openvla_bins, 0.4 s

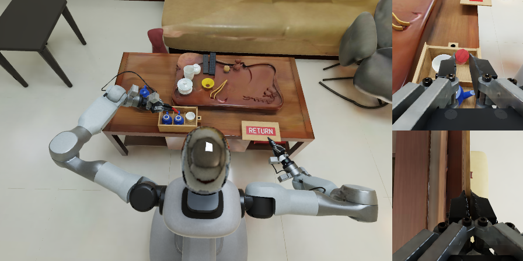R 416 47 1252, -45 -78 43, -1 -48 -88, 4. L -128 -117 1182, 88 19 45, 5 88 -47, 14. Camera 1176, 1 -47 -88

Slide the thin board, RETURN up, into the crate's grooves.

83 113 127 129 127 126 0 128 128 128 128 128 128 22
